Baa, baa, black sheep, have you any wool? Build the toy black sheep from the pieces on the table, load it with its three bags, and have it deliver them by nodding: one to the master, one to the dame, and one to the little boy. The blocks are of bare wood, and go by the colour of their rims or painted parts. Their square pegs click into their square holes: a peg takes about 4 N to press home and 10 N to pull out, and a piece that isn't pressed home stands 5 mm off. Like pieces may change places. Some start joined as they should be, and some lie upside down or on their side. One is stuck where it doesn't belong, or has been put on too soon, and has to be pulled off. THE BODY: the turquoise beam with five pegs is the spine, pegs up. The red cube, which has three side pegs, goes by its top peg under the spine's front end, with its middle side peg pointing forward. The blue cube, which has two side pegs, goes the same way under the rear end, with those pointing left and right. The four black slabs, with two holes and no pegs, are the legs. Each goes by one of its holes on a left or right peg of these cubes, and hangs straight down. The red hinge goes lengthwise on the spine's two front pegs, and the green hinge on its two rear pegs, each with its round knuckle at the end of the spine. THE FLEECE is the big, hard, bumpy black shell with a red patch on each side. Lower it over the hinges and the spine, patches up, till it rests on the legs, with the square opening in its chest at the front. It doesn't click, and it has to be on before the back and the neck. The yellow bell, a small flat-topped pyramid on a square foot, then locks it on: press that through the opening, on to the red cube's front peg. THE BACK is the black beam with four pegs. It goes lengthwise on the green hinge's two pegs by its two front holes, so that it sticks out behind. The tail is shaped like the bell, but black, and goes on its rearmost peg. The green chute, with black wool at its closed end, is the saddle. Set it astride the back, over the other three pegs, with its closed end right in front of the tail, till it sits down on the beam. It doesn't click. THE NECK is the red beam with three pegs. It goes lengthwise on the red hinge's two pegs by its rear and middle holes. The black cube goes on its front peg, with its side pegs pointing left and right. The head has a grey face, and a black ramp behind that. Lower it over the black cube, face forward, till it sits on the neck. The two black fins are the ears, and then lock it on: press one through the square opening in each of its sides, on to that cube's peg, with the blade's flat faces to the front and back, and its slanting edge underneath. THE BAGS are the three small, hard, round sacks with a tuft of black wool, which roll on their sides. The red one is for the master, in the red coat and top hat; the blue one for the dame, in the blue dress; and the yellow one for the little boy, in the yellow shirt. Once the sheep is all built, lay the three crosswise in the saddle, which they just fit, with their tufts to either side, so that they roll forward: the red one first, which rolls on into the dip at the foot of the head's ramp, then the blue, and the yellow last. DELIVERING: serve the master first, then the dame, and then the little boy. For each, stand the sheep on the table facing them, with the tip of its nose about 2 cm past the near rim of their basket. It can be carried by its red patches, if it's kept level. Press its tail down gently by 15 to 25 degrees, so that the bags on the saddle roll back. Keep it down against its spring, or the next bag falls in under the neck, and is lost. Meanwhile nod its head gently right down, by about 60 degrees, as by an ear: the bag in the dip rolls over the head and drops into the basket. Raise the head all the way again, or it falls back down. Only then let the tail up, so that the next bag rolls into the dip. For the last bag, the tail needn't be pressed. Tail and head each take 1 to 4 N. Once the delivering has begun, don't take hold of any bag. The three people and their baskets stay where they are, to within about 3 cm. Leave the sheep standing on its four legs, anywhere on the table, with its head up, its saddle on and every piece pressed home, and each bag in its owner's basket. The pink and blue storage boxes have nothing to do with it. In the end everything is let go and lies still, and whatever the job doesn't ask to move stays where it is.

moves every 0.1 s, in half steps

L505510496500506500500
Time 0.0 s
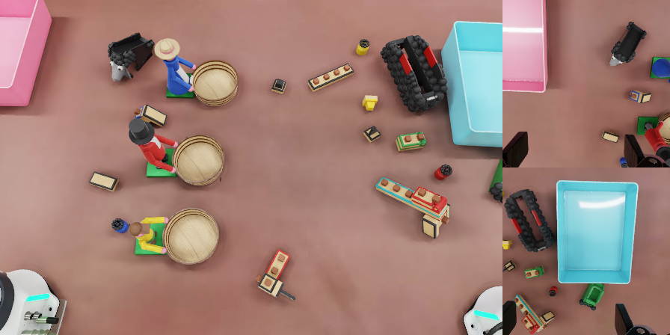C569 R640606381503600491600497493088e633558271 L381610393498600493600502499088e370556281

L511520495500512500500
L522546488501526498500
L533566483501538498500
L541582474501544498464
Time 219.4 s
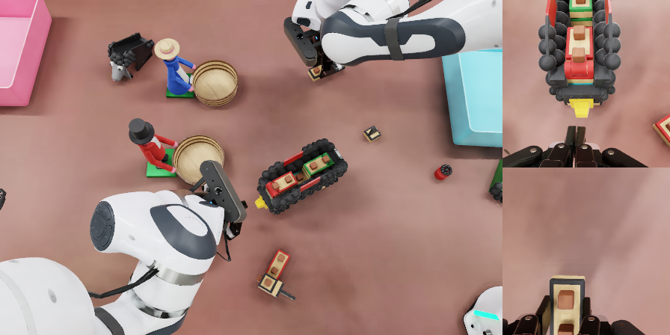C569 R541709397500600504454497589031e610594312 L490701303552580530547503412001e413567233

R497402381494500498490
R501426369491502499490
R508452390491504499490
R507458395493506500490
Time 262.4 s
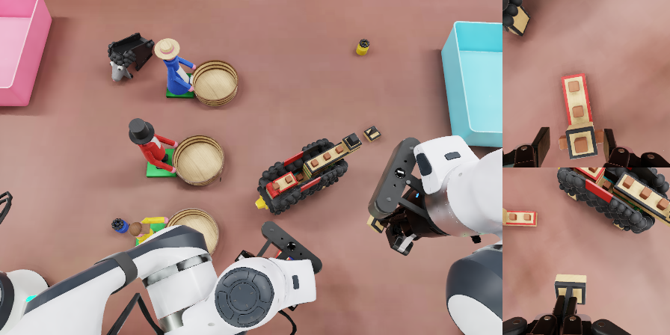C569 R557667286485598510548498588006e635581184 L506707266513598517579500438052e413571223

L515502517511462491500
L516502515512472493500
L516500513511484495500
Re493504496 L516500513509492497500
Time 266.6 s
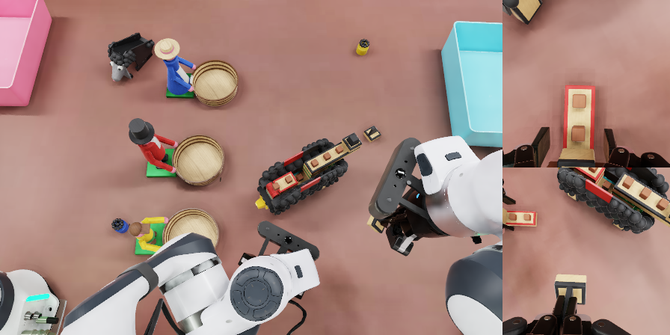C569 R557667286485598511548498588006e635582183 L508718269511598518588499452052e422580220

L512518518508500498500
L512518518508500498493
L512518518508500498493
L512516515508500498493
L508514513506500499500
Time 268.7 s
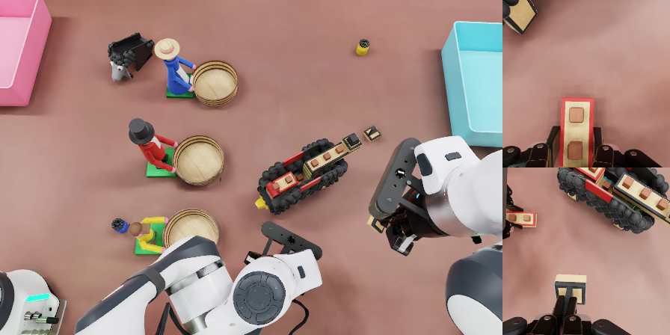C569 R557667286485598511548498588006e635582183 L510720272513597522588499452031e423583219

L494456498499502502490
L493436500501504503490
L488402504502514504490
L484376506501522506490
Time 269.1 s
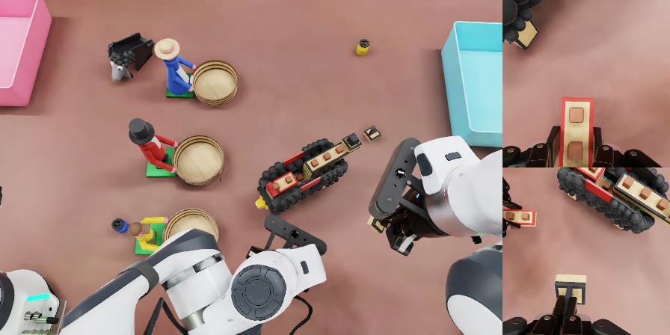C569 R557667286485598511548498588006e635582183 L512711273516596522586498450031e420578220

L480360516501528506490e415406552
L476356522498530506490e410400570
L473364540497532505490
L474372554497532505490
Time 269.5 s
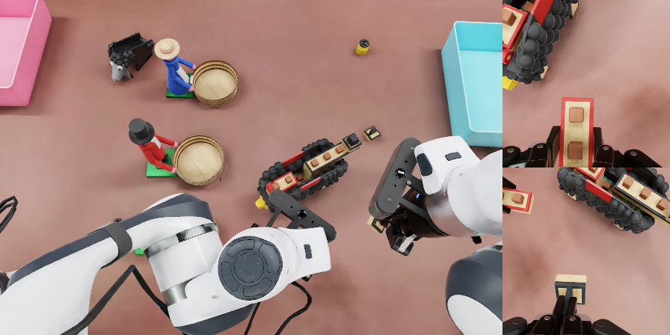C569 R557667286485598511548498588006e635582183 L512690279519596521578499438031e410567228

L477406567497530505490
L482436574497528505490
L487460573499524504490
L492474584502524504490
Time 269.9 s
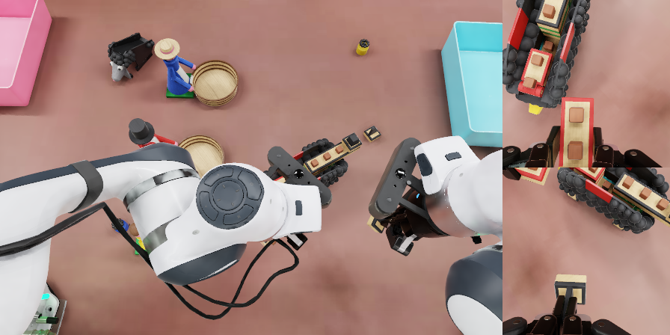C569 R557667286485598511548498588006e635582183 L509680292521596516569497428031e404560238

L497478587504522505490
L503478586505522503490
L510476583503524502490e511500545
L512476575502524501490e512502544
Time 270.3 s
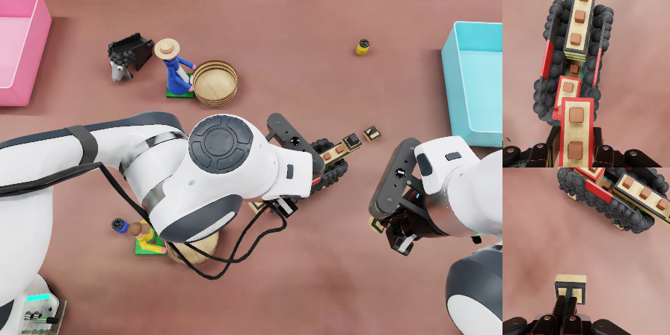C569 R557667286485598511548498588006e635582183 L508679306522596516561499420031e405560244

L515478565500522500490
L514496540499516502490
L514512514499512502490
L513524494498508503490
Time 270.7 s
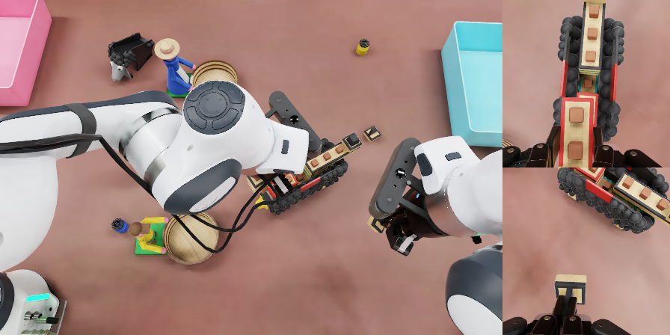C569 R557667286485598511548498588006e635582183 L508678313524596513554498416031e406560249

L514528490501506503490
L512530496502506504490
L511530505503504502490
L511530509505502503490
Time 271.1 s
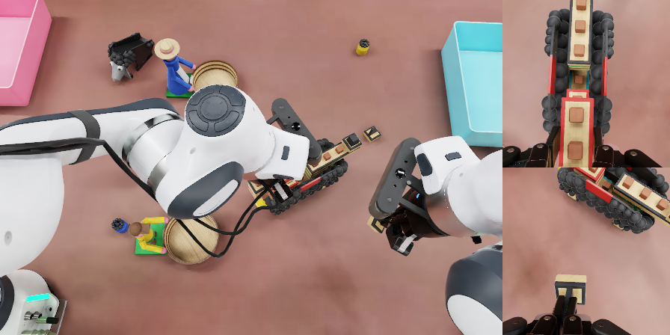C569 R557667286485598511548498588006e635582183 L508681311524596510551496414031e407561249

L509530511505500503490
L509532511505500503490
L511528509506500502490
L511522512506500502490
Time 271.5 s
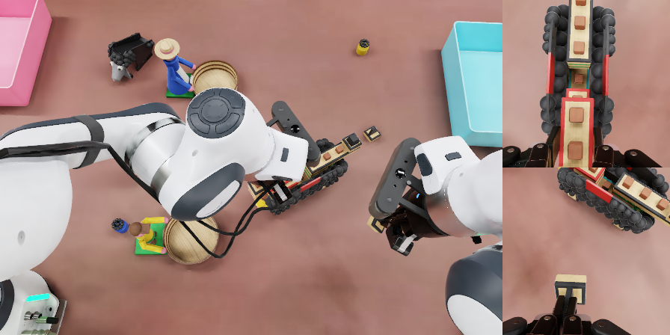C569 R557667286485598511548498588006e635582183 L508683311524596510550496414031e409561249

L509518511506500502490
L511514509505500503490
L509514508505498503490
L509514508505498503490
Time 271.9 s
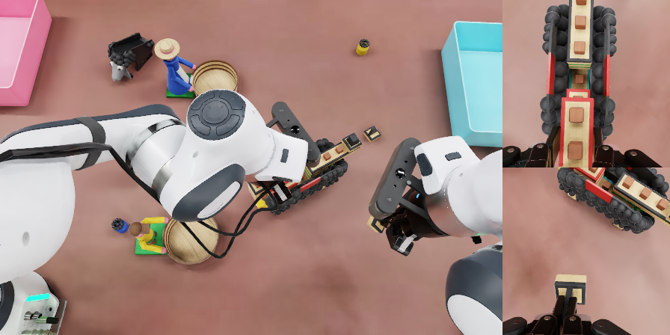C569 R557667286485598511548498588006e635582183 L508684311524596510550497414031e409562249

L511512509505498503490
L512508508
L510504507
L507500504
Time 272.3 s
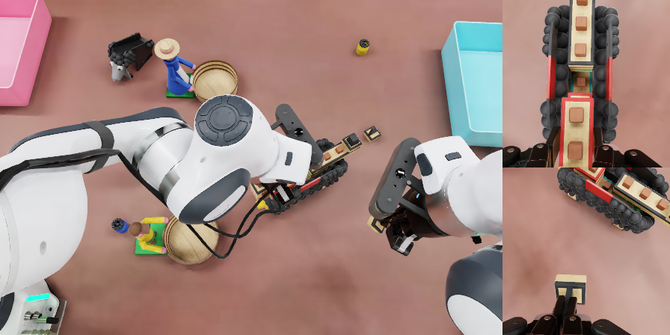C569 R557667286485598511548498588006e635582183 L509686312523596513550500413031e412563248

hold
L498496499
L498496496
L496496495
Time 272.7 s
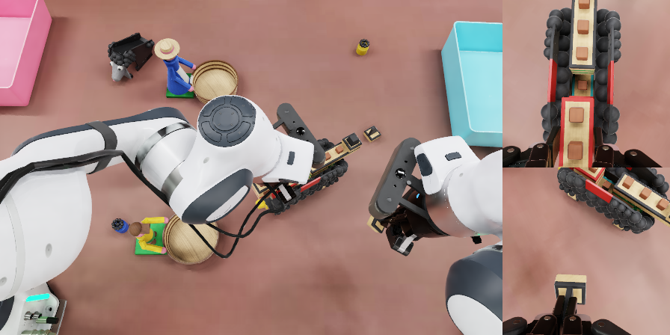C569 R557667286485598511548498588006e635582183 L510686313523596513551500414031e412564247

L496496495
L496496495
L496498495
L496498495
L496498495
L496498495
L496498495
L496498495
L496498495
L496498495
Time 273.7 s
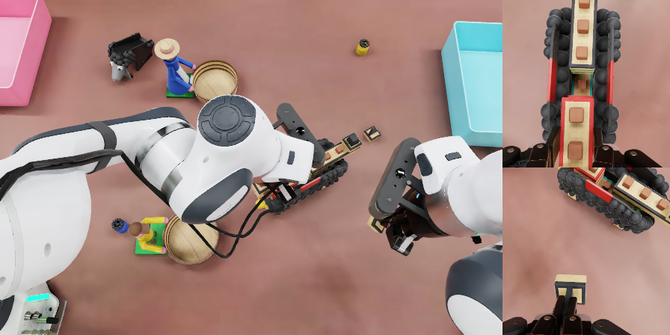C569 R557667286485598511548498588006e635582183 L510685313523596513551499414031e412564248

L497498498
hold
hold
hold
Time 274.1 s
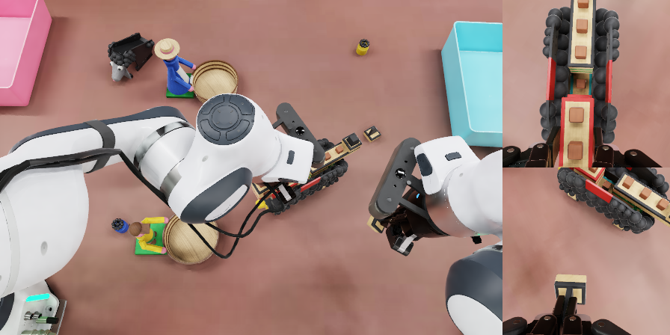C569 R557667286485598511548498588006e635582183 L510685312523597512551499414031e412563248

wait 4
L503504502
L507508504503502502490
L507514504
L508516506
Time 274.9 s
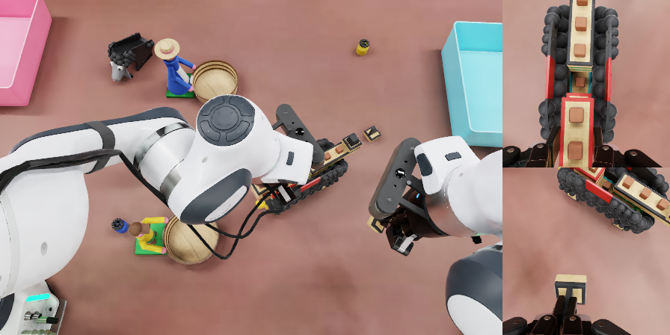C569 R557667286485598511548498588006e635582183 L509686312523597512551499414031e412563248

L508520510
L507522512
L507522514
L506524516
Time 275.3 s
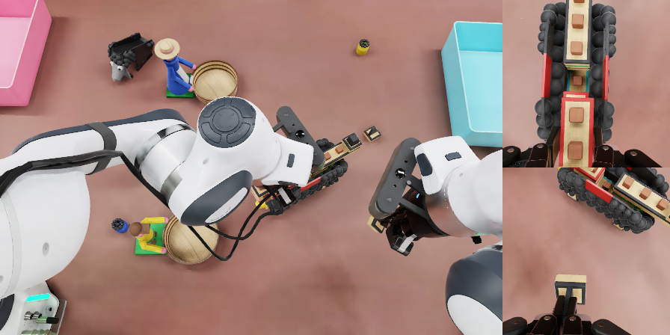C569 R557667286485598511548498588006e635582183 L509686311523597511551498414031e412564248

L506526516
L508526517
L509526516
L509524516
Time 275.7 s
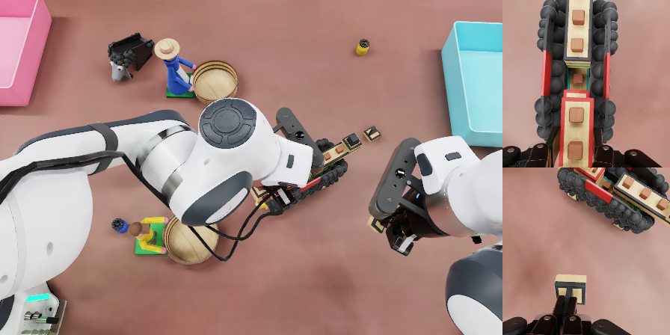C569 R557667286484598511548498588006e635582183 L509687311522597511551499414031e412564248

L511522517
L511520517
L512518518
L512518518
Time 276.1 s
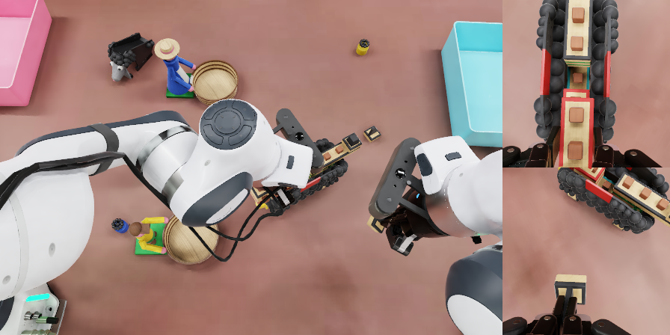C569 R557667286484598511548498588006e635582183 L509688311522597511551499414031e413564248

L512518518
L512516515
L512512511
L512504508
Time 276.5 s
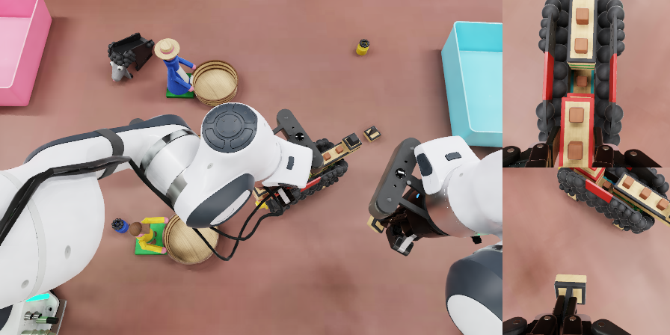C569 R557667286484598511548498588006e635582183 L510690313522597513551500414031e415566247

L509498504
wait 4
L498498499
hold
hold
L498500499
hold
L498500499499502502490
L497500498
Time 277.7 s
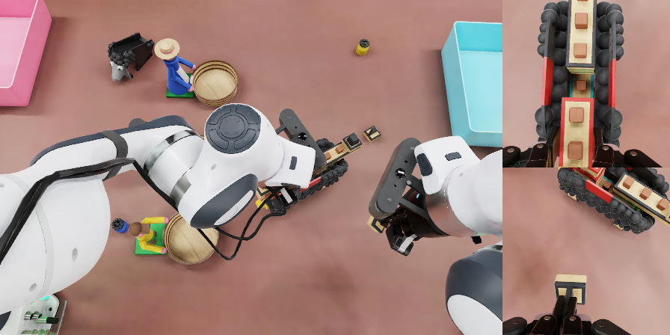C569 R557667286484598511548498588006e635582183 L511690313522597514550501414031e416566247

L497502498
L497502498
L497504498
L497504498
L497506498
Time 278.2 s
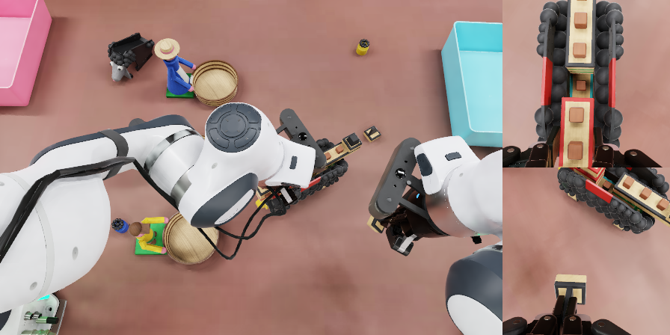C569 R557667286484598511548498588006e635582183 L510691313522597513550501413031e416566247

L497506498
L497508498
L497510498
L497514498
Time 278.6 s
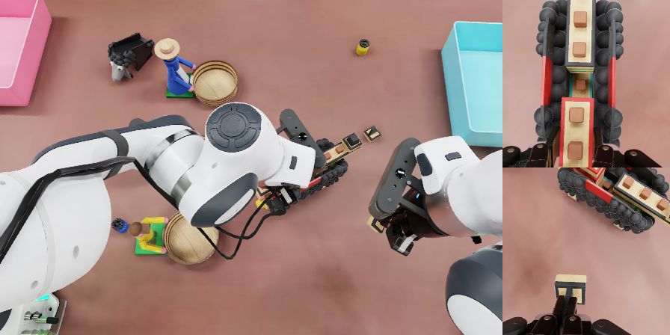C569 R557667286484598511548498588006e635582183 L510691313522597513550500413031e416566248

L497518498
L495520497
L492522497
L491526496504500501490
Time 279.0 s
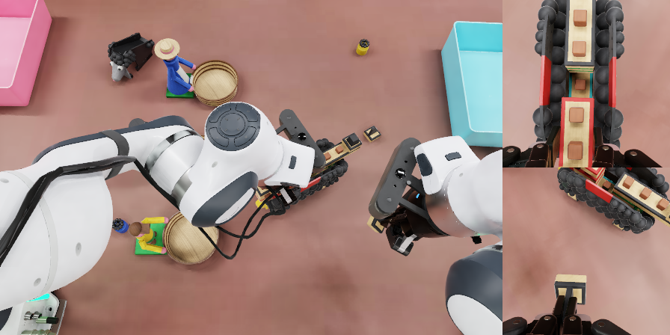C569 R557667286485598510548498588006e635582183 L510692313522597512550500413031e417567248

L491528496507502504490
L489530495510504507490
L487534494508504510490
L487538494507504512490
L484540494504502512490
L484544494501500513490
L483548493499498512490
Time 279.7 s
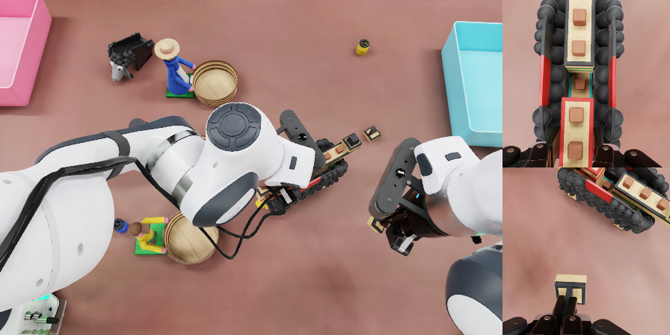C569 R557667286485598510548498588006e635582183 L510692313522597512549500413031e417567248

L481552492499496509490
L479554491501494506490
L478556490504492505490
L477554492508494506490
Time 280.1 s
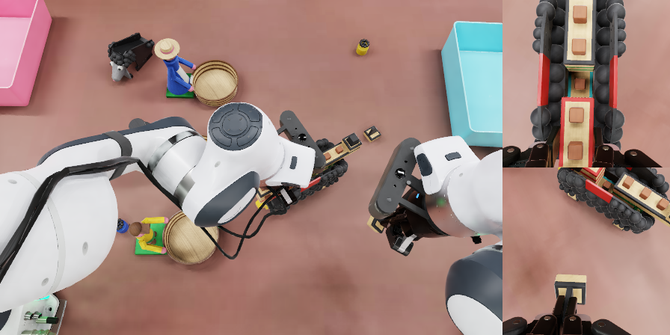C569 R557667286485598510548498588006e635582183 L510693313521597511550499414031e417567248

L475558491513494506490
L475562491513494509490
L473566490514496514490
L472570488512498518490
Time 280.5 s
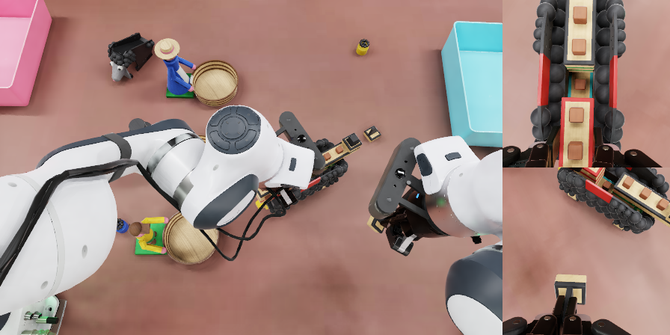C569 R557667286485598510548498588006e635582183 L510693313522597513550500414031e417567248

L471574490510500521490
L469578489506502521490
L467582488503504521490
L466586490501504520490
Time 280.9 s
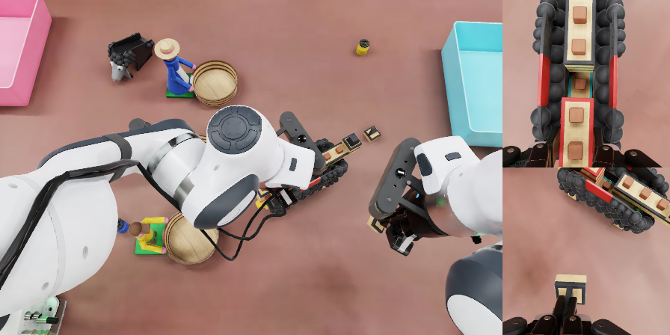C569 R557667286485598510548498588006e635582183 L510693313522597512550500413031e418567248

L464590488501504517490
L500500500500500500490
hold
hold
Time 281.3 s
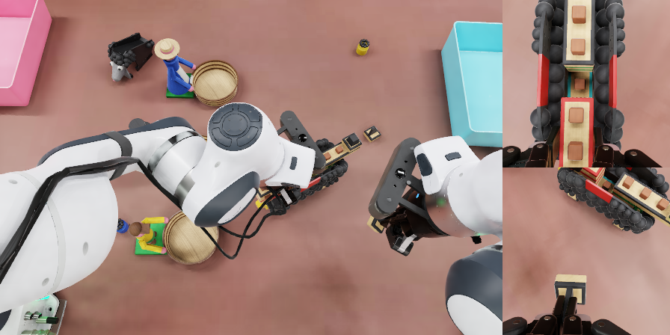C569 R557667286485598510548498588006e635582183 L510693313521597512549499413031e418567248

hold
L500500500500500500514
L500500500500500500505
L500500500500500500505
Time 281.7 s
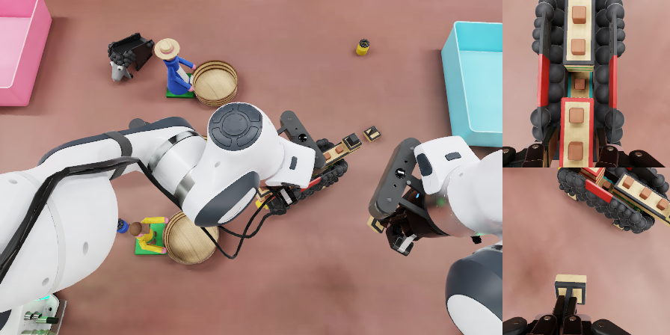C569 R557667286485598510548498588006e635582183 L511693313521597512549499413037e418567248

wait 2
L499502497
L499502497
L499502497
L499502497
L499502497
L499502497
hold
L497492498
L495484497
L490460493
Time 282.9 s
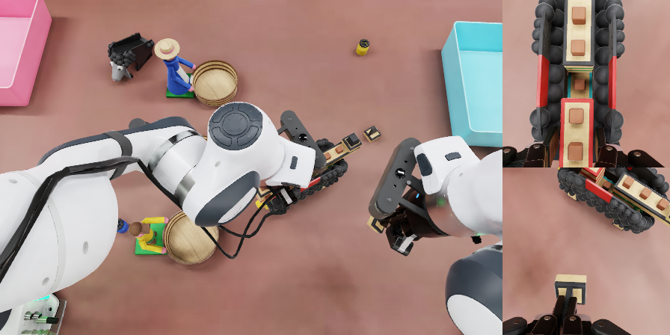C569 R557667286485598510548498588006e635582183 L511693313521597512549499413036e417567248

L485436490
L471396493499496502500
L456368495496490502500
L437388516493486503534
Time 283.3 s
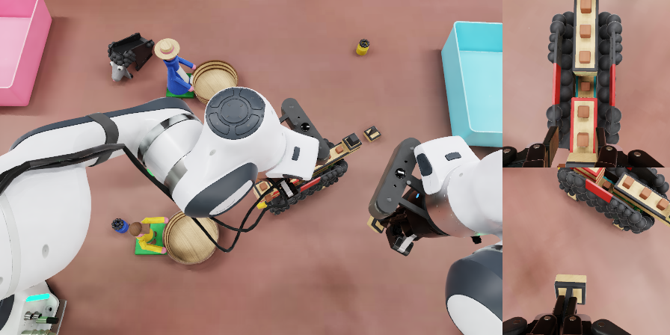C569 R557667286485598510548498588006e635582183 L509681314520597513550502414037e411563248

L421424532492486502534
L412462550492488502533
L427488538495490504519
L433496540495492504505
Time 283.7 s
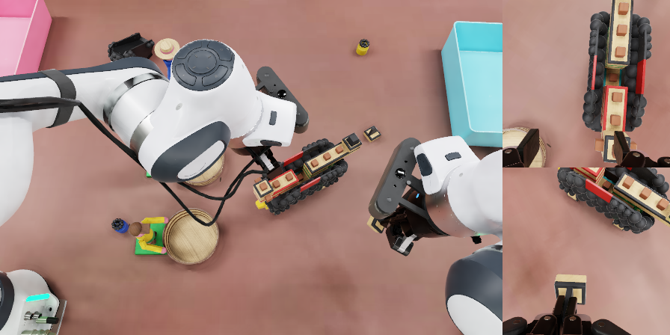C569 R557667286485598510548498588006e635582183 L500674322519598511555499417071e402558253

L437496545498492503500e457484539
L430492559498492503500e458484542
L443490546498494503500
L441488545496494499500
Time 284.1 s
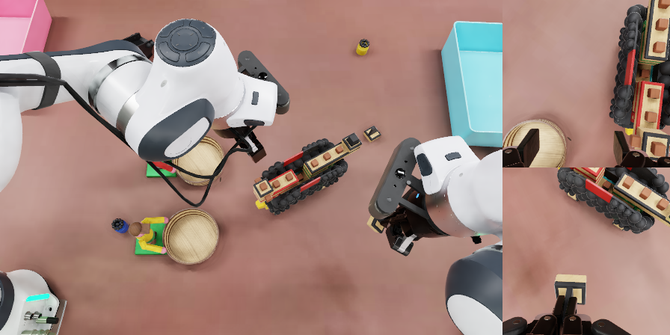C569 R557667286485598510548498588006e635582183 L492674330516598511559500419070e401557256

L440486547496496499500
L431488557496496502500
L441490545
L442490548496496502500
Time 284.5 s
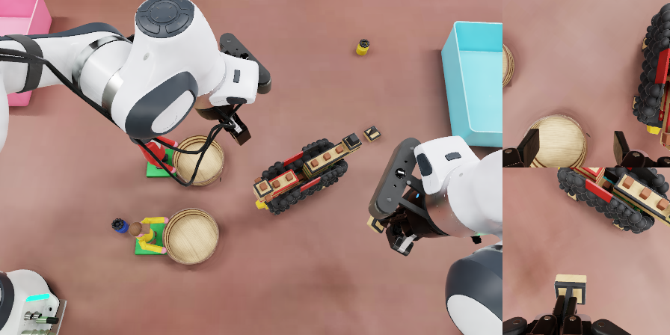C569 R557667286485598510548498588006e635582183 L484674339514598510562499421070e399557258

L441490550
L434490560497494501500
L446490548
L445490550496494499500
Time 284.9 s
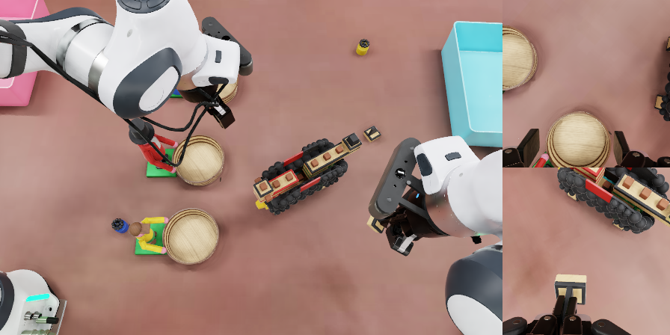C569 R557667286485598510548498588006e635582183 L475674347513599510564500423070e398557261

L444490552494494501500
L440490558494494501500
L454488551497494501500e487498523
L452490557497494501500e495500523
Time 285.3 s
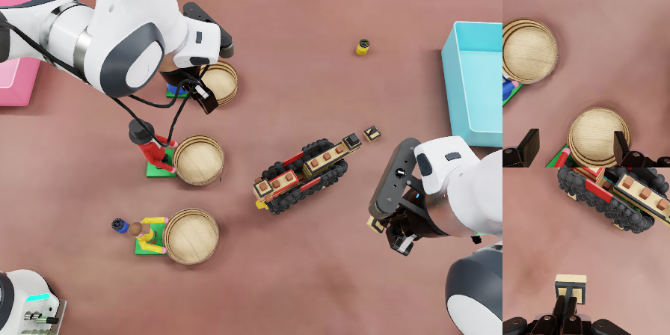C569 R557667286485598510548498588006e635582183 L467674355512599508566498425070e397557263

L451492559497494501500
L444492566498492503500
L456494555499494502500
L456496559499494504500
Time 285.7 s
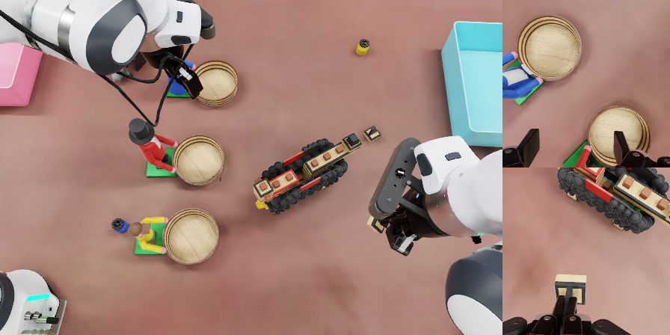C569 R557667286485598510548498588006e635582183 L459673363512599507569497427070e397557266

L455500564499492504500
L446502574498492506500
L458504563500494507500
L453504567500492507500
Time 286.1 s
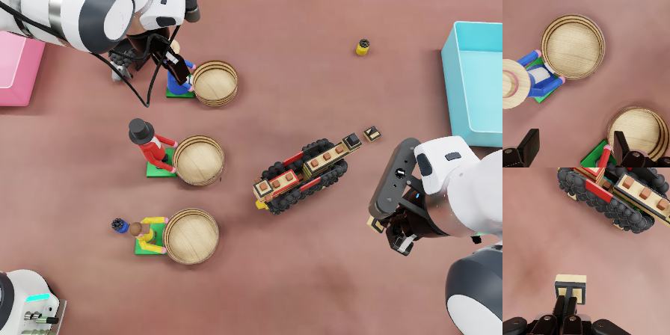C569 R557667286485598510548498588006e635582183 L451672371511599506571496430070e399559269

L452502569500492507500
L445502576500492507500
L454502563501494506500
L451502566498492506500
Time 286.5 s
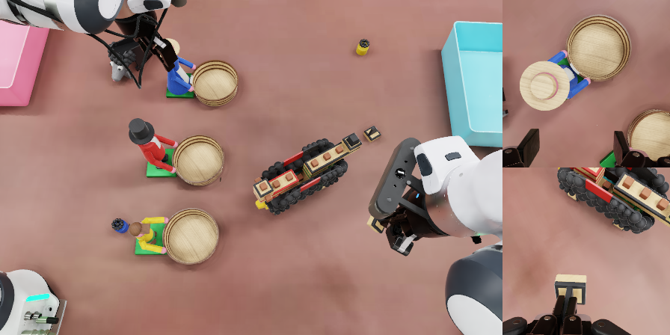C569 R557667286485598510548498588006e635582183 L444673380509599505573497432070e403561273

L450502568498492506500
L442502577498492506500
L454502566498492506500
L450506568498492506500
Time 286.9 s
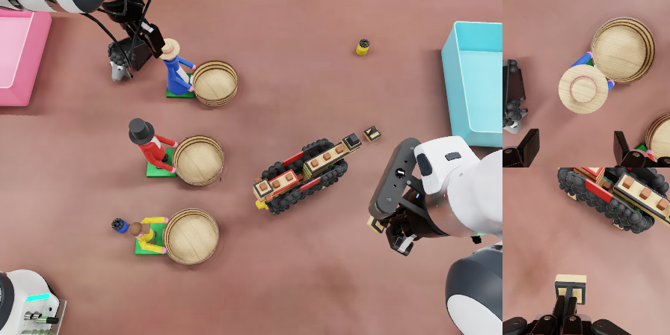C569 R557667286485598510548498588006e635582183 L436672388508600504576497435070e405564277

L449508569498492506500e517530550
L441508578498492506500e516534556
L451506563498494506500
L449510567498492506500
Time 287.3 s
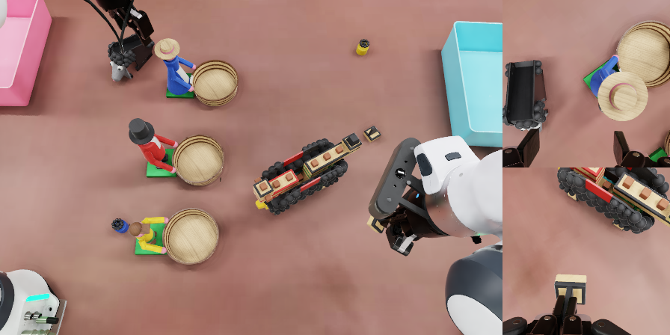C569 R557667286485598510548498588006e635582183 L429673397506600503578497437070e407568284

L449514567498492506500
L443520575498490506500
L454518563498492506500
L451532563498492506500
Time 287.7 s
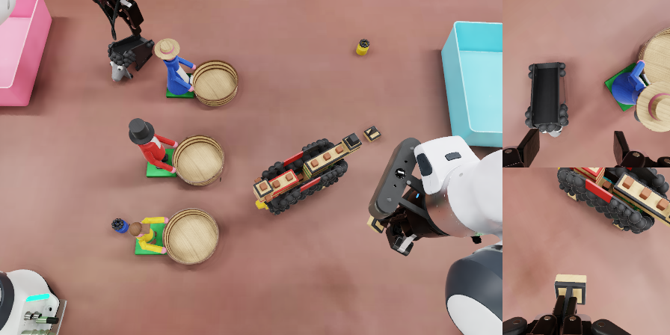C569 R557667286484598510548498588006e635582183 L422675405505600503580497440070e408572290

L454544563498492506500
L450554565497492508500
L459544552498494506500
L468550541498494506500
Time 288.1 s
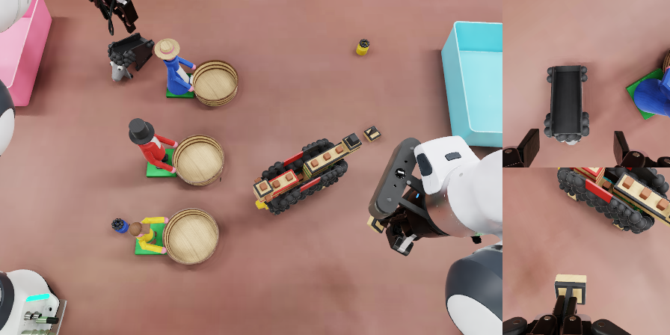C569 R557667286484598510548498588006e635582183 L416682412504600502582498443070e410578297

L480552530498494506500
L487552523498494506500
L490550519499494504500
L487542520499494504500e500526526
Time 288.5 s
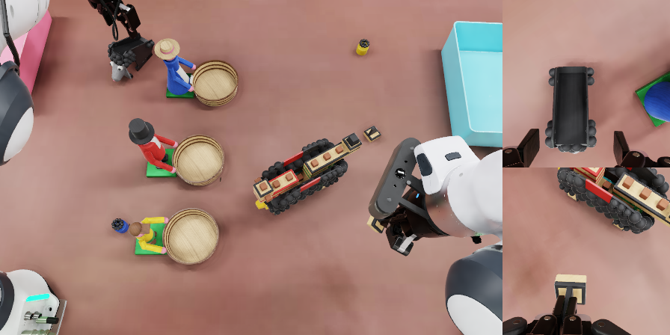C569 R557667286484598510548498588006e635582183 L415689414502600500583498444070e411583301

L487532520501494503500e497520522
L486524522502494504500
L486520522504492505500
L487520520504492505500
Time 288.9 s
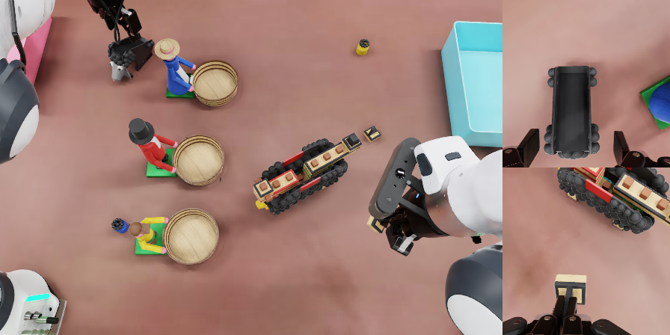C569 R557667286484598510548498588006e635582183 L414693414502600498583497444070e411585303

L490522519505492503500
L490524519505492503500
L490520519505492503500
L488514518505492503500
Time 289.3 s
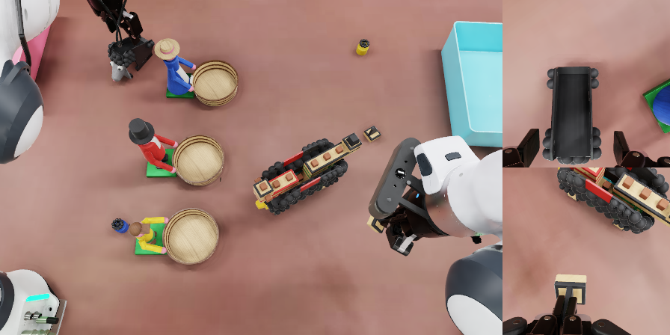C569 R557667286484598510548498588006e635582183 L414695414502600498583497445070e411586304

L490508519505492503500
L491504518505494503500
L491502518505494503500
L492502516505494503500
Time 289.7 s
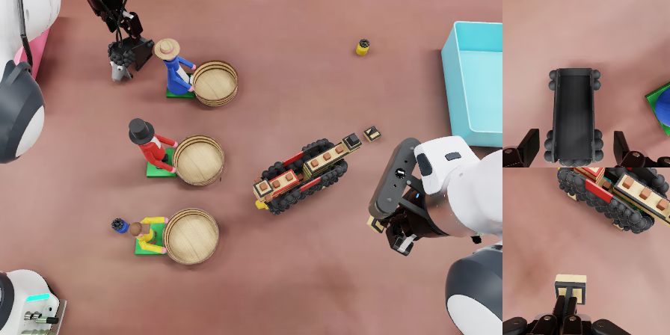C569 R557667286484598510548498588006e635582183 L413696415502600499583498445070e412586305

L491504513503494502500
L494504508
L495502504
hold
